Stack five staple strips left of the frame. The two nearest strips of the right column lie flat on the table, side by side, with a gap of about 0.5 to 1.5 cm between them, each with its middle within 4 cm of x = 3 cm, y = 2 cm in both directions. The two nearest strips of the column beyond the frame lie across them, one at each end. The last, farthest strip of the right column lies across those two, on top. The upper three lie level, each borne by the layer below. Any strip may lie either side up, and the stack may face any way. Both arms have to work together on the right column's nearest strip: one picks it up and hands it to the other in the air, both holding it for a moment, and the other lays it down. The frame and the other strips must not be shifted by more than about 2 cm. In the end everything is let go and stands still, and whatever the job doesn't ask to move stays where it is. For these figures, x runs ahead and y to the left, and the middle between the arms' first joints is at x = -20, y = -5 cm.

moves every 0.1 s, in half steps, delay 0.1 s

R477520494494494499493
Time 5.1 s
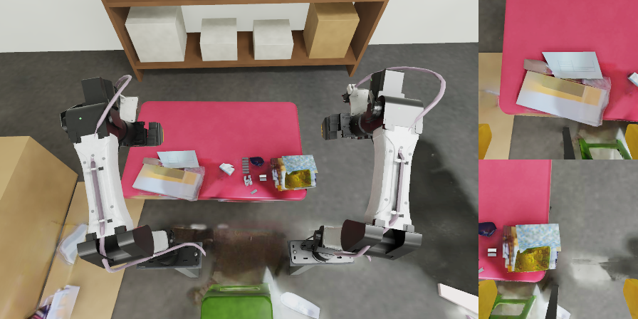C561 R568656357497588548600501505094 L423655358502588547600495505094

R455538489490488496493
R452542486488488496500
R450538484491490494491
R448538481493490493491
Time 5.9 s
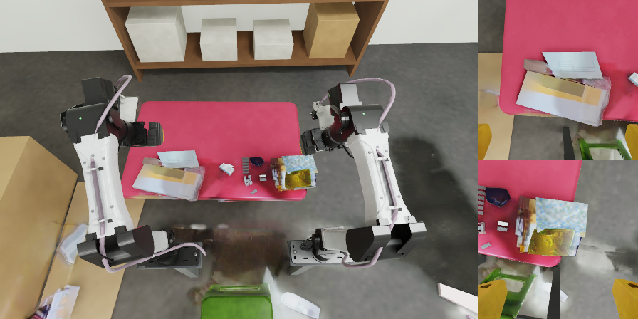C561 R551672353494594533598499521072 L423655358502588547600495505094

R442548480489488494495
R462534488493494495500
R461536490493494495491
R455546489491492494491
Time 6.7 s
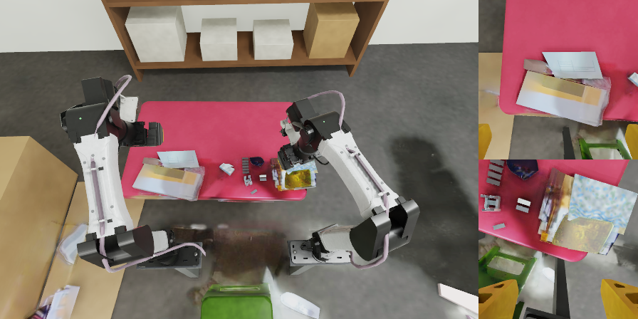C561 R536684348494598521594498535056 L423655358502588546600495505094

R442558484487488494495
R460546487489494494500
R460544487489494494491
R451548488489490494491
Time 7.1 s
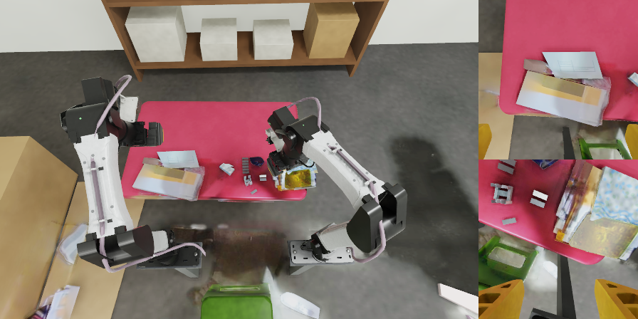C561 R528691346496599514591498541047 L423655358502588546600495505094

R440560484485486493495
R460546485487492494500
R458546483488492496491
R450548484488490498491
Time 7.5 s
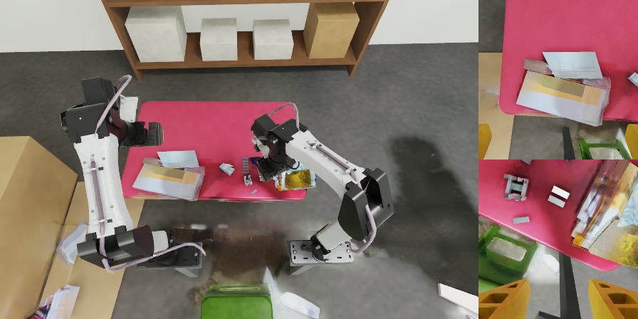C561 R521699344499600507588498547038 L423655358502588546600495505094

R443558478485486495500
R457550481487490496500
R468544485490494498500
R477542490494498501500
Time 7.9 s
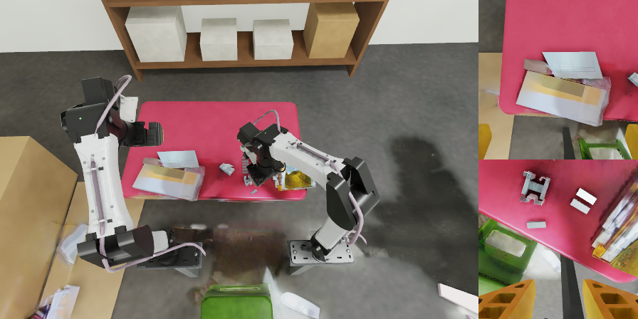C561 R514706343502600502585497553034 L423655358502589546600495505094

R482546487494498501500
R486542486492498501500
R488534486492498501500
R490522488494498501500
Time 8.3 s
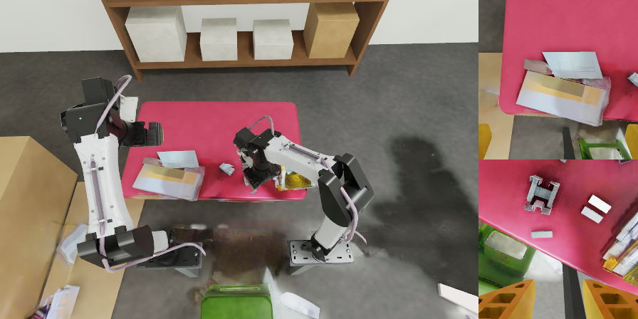C561 R512712342502600501584498554034 L423655358502589546600495505094

R492522489
R492522489
R494526489
R494526489
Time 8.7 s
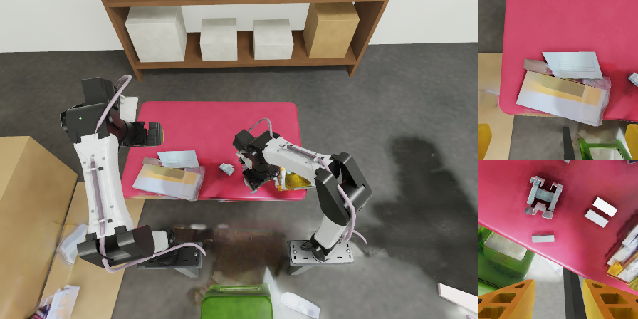C561 R512714342502600501584498554034 L423655358502589546600495505094

R494526489
R493520491
R496516489
R493510491
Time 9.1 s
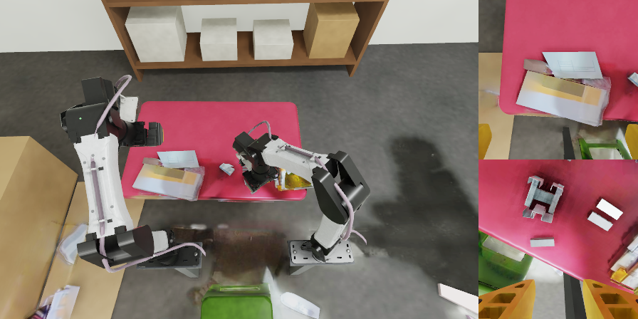C561 R512717342502600500584498554034 L423655358502589546600495505094

R493510491
R493508491
R493508491
R495506491
R497504493
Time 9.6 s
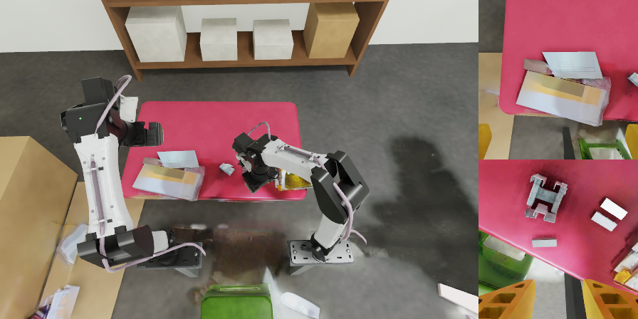C561 R511717341502600499584499555034 L423655358502589546600495505094

hold
hold
hold
hold
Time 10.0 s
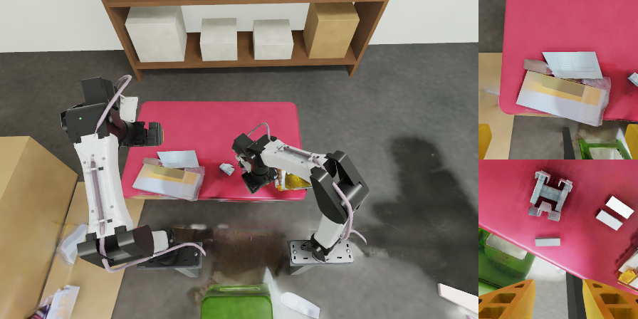C561 R511718341501600499584500555034 L423655358502589546600495505094

R490512496
R481522493500498500500
R481532495
R488532500
R493528505
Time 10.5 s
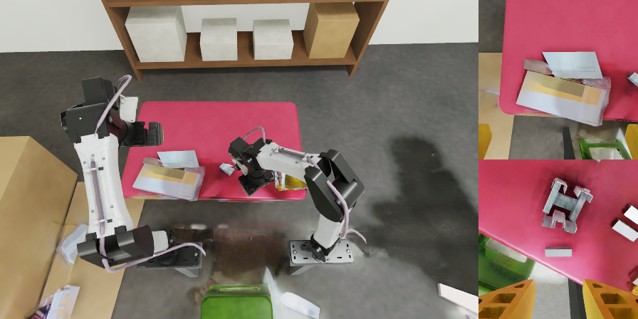C561 R508722340501600499583500556034 L423655358502589546600495505094

R495522503
R499516504
R501514506
R505514509
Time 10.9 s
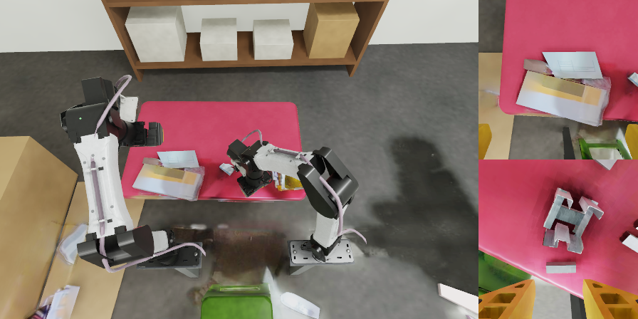C561 R507726341501600499583500555034 L423655358502589546600495505094

R505510507
R505510505
R503510507
R503508505
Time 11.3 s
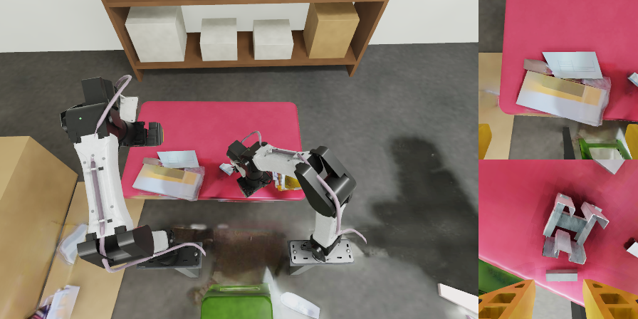C561 R506728341501600499583500555034 L423655358502589546600495505094

R506504503
R505500505
R505500505
R503500505
R503500505
R503500505
R503500505
R503500505
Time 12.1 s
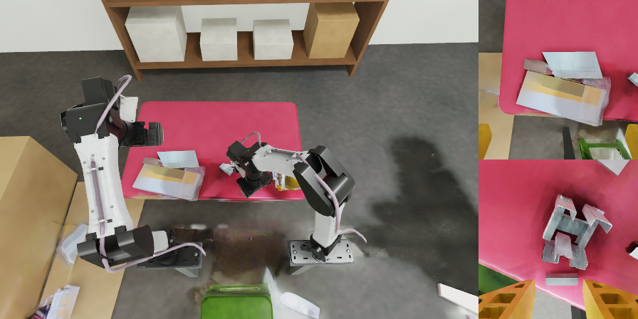C561 R507728341501600498583500556034 L423655358502589546600495505094

R504500503
R502500502
R502500502
hold
R502504500500502498500
R504508499
R505512497497502495500
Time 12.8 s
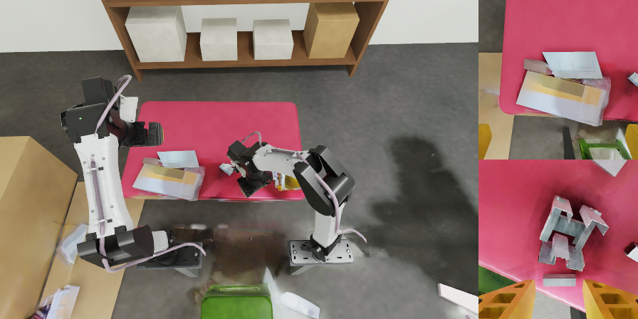C561 R507729342502600498583500556034 L423655358502589546600495505094

R507514495495500495500
R507514495495500493500
R507512497497502495500
R505508497497500495490
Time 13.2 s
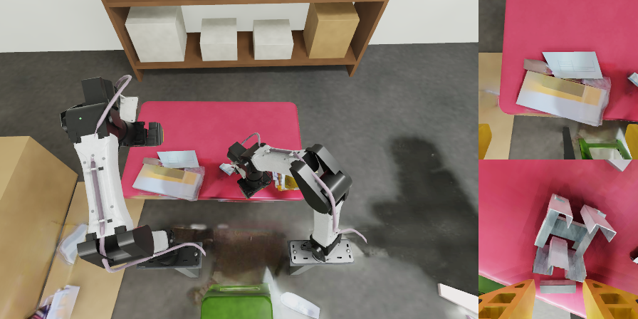C561 R507730341503600497583499556034 L423655358502589546600495505094

R505508497497500495490
R504508499499500496495
R506508499
R506508499
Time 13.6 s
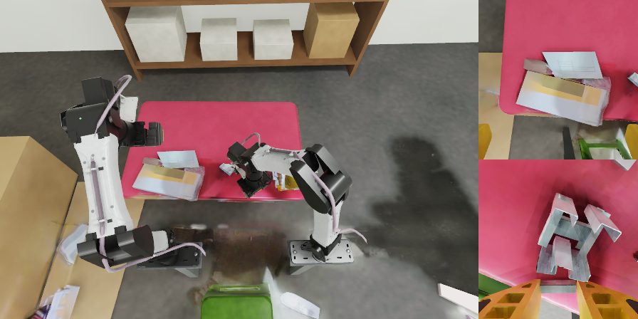C561 R507730341502600496583500556025 L423655358502589546600495505094

R506508499
R506508499499500496487
R506506499499500496487
R504506499499500496489
R504506499499500496489
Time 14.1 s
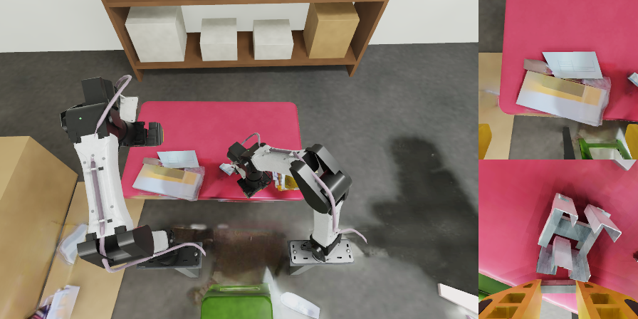C561 R507730341502600496583500556024 L423655358502589546600495505094

R504506499499500496489
R504506499
R504506499
R504506501
R504506501
R504506501
R504506499
R504506499
R504506499
R504506499
R504506499
R504506499
R504506499
R504506499
R499490504504500501490 L516510501505510495500
R494472509509500506490 L534518504512520490500
R492454513514500511490 L554524505519532483491
R487436516520500515490 L568522503524538478491
R487426516514506529490 L577522501526544476491
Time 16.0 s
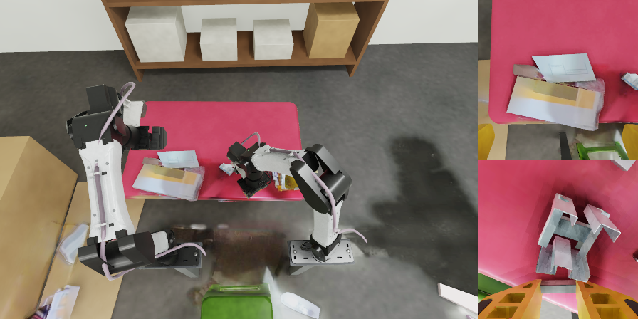C561 R507729341501600497583501556024 L428660359512585551599489494086

R488426512506510537490 L581524501527546474495
R491434507494512546490 L583522502525548474493
R484436499489510553490 L583522502525548474495
R476436496487508557490 L583520502527548474493
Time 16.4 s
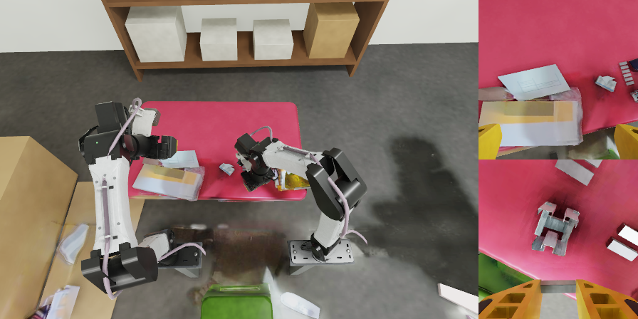C561 R508721345483598497586517547024 L440667360535574557593479470076

R472436497488508561490 L584520498527548474495
R470436499488508561490 L584518496527548472492
R472438499486508561490 L582518495527548472494
R469436501488508563490 L582518493525548472493
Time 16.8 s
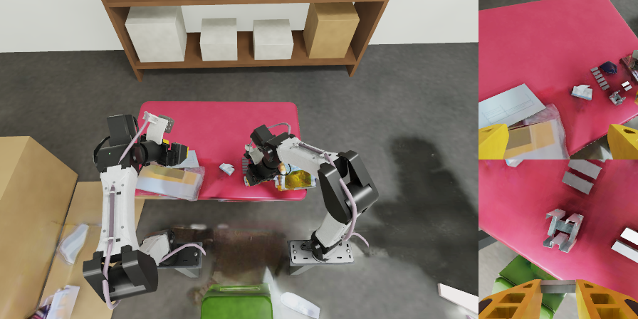C561 R507717347458591492583541537024 L450672361555561557582474448066

R469436501488506563490 L581518491525548472495
R469432501488506563490 L581518489525546472493
R469430503488506563490 L579518489525546472495
R471432503488508563490 L579520487521546473492
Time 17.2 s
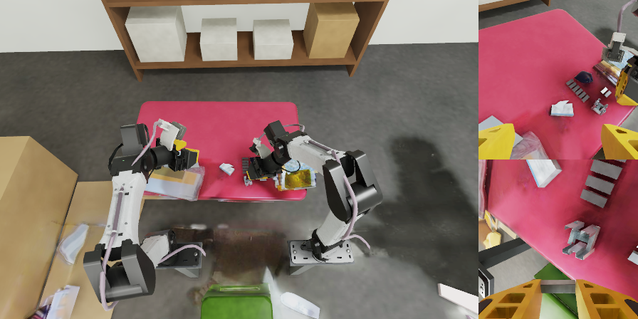C561 R505713350436576490571564528024 L461677361573545551565476428057

R473434502486508562490 L575524486519548473494
R476436500484508562490 L573528486519548473493
R478436500482508562490 L574528484519546473495
R478438500478508561490 L572528482517546472493
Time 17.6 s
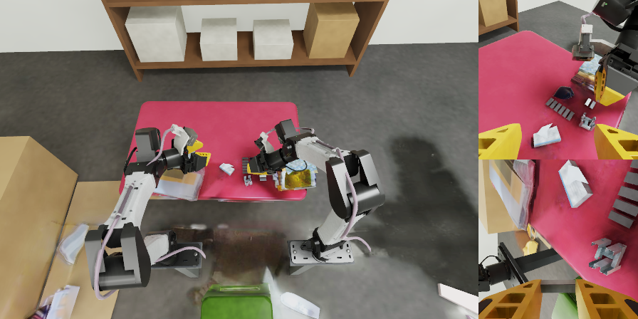C561 R503708353419558493556580522024 L470681362586532541548482414048

R480440499474508561490 L570530479511546471495
R483442495472508558490 L568534479507546473492
R487444492468506556490 L564534478504544474494
R490454484469502541490 L544526477495534481500
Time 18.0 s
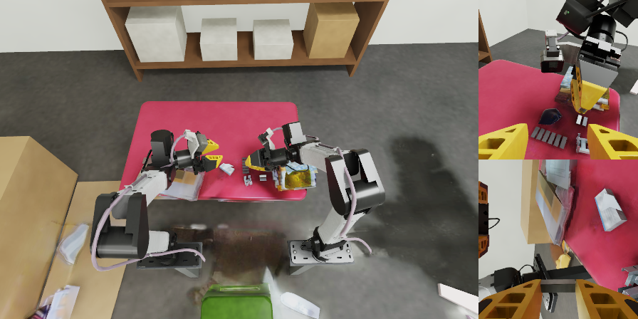C561 R500702357405531498530594517024 L482687362596514522523492403038

R495460481464500535490 L536524478490530484495
R495464483468500531490 L534516481496526487495
R498466486469500529490 L533520483496526487500
R499476482464498524490 L529520485494522489500
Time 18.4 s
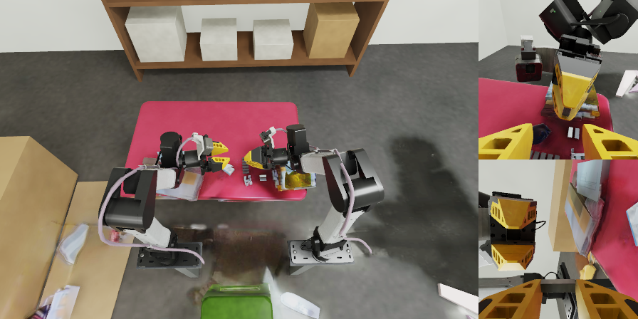C561 R499698358401516501515598515024 L486689361599508512512497401034

R501484482465496515490 L519518485489516494500
R501488482466494511490 L516516487487514496500
R500482486478496513490 L516510488495514495500
R500480490484496513490 L518514491497514493500
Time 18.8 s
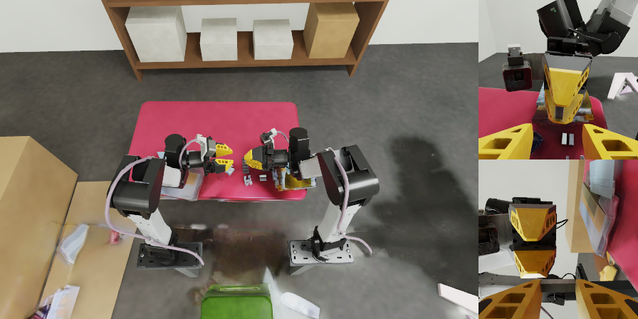C561 R499696358400506501506600507024 L489691360600504505505498400034

R500488488478496511490 L519514493495514495500
R500488490478496511490 L519514495493514495500
R502490490481496507490 L514506498494512497500
R502492488481496503490 L508502501492508499500
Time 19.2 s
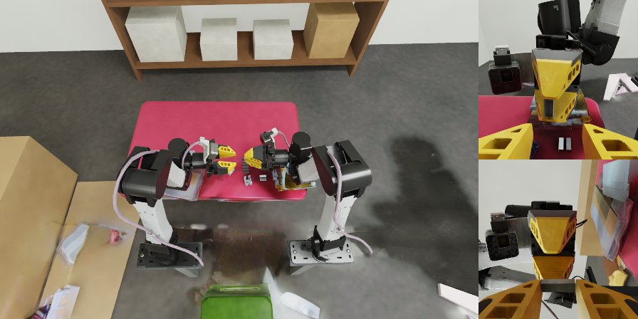C561 R499696359400501501501600502024 L491693359600501500501497400034

R500490488488496500490 L505494505496506499500
R500488490 L505494505
R500486490 L505494507
R502482490 L505494507
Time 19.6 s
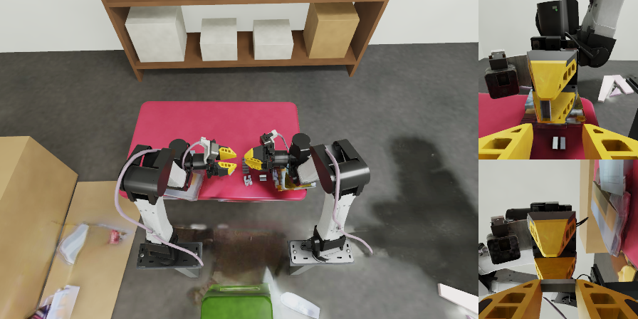C561 R499697358400502501502600495024 L491693359600501499499495400034

R502482490 L505496505
R501482492
R501486496
R500492498
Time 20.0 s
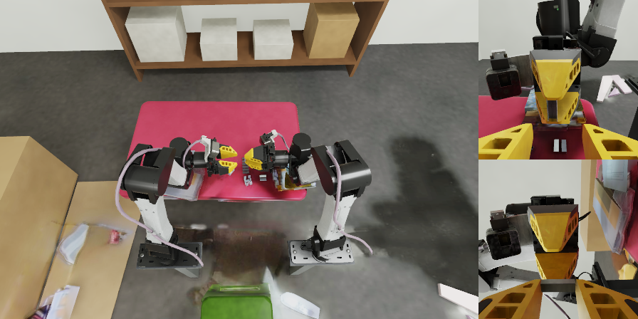C561 R499695357400501499501600497024 L491693359600501498498495400034

hold
hold
hold
hold
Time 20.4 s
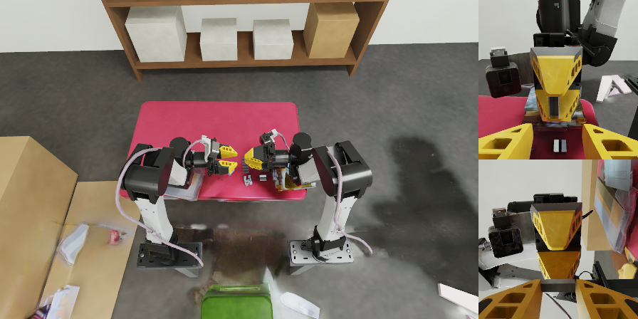C561 R499694357400501499501600497024 L492693359600501498498495400034

hold
L508500501
L516500501
L522500504
L521502506
L517502509502494500500
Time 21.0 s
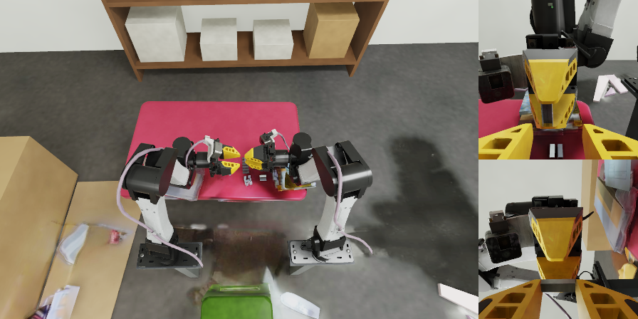C561 R499694357400501499501600497024 L495693358600501495495495400034

L514502511502492500500
L514500511502492500500
L511500510502494500500
L509500510502494500500
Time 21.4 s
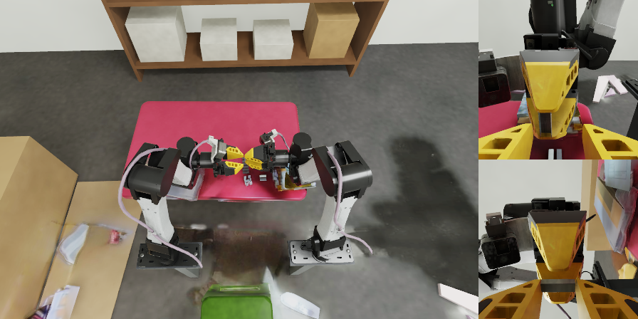C561 R499694357400501499501600497024 L497693358600501495495494400034

L509500510504494499500
L507500509504494501500
L503500509502494500500
L500496510504494499500
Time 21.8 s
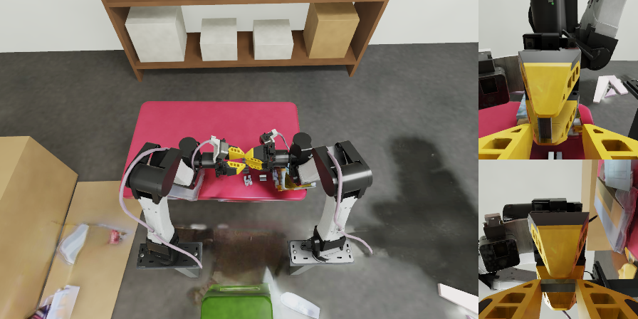C561 R499694357400501499501600497024 L498694358600502496496493400034

L499494508506496499500
L499496508
L499498506
L499498506
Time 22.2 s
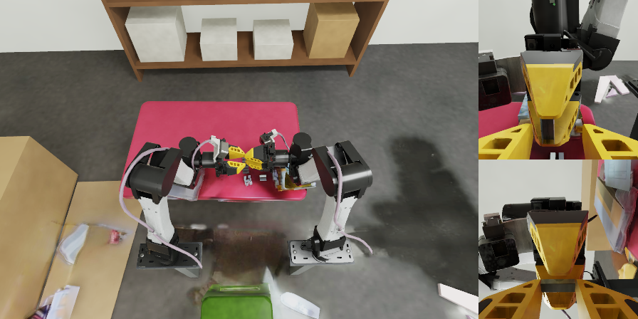C561 R499694357400501499501600497024 L498693359600501496496495400034

L499498504
hold
hold
hold
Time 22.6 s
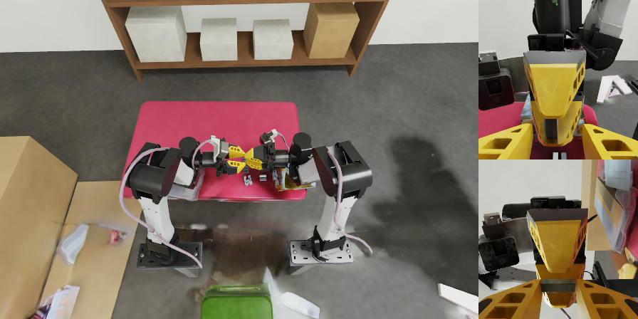C561 R499694357400501499501600497024 L498693359600501497497496400034

hold
L500498500500500500467
L500498500500500500467
L500498498500500500490
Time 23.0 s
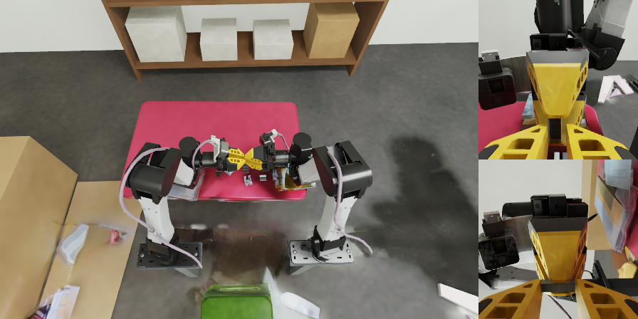C561 R499694357400501498501600497024 L498693360600501498498496400007

L498498498500500500494
L498498498500500500494
L500498498500500500494
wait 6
R500502502500500500514
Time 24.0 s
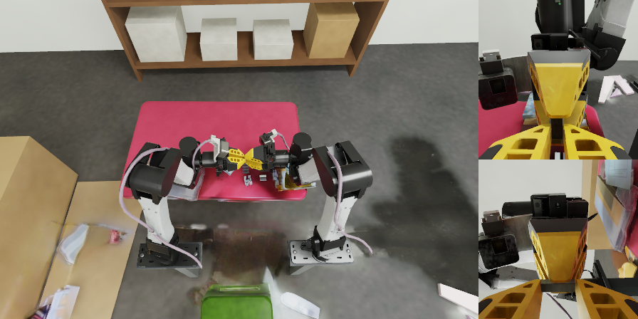C561 R499694357400501498501600497025 L498693360600501498498496400007

R500502502500500500508
hold
hold
L500504498
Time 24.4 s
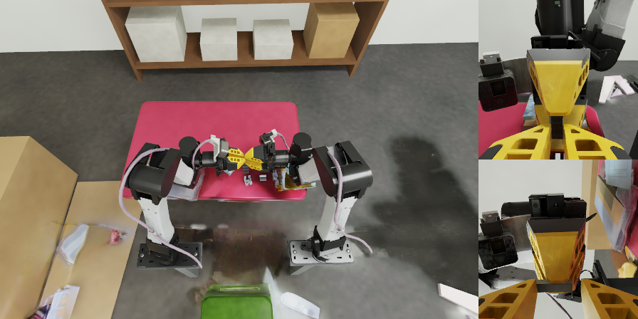C561 R499694357400501498501600497031 L498693360600501498498496400007

L498502498
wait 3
R516504501501500496500 L480504501495496503494
R535506500499500492500 L459506501493492505494
R539502498508500477500 L456504499492484513494
R533490497524494467500 L460500495489480518494
